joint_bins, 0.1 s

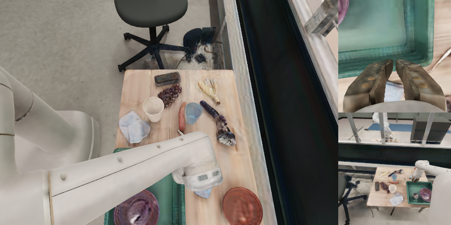R joints -9 46 23 71 -11 70 -156, 576 -247 113, -13 14 -98, 17 98 11, 37. Camera 535 -361 792, 4 45 -89, 100 -7 1

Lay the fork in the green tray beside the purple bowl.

136 126 131 131 121 125 170 64
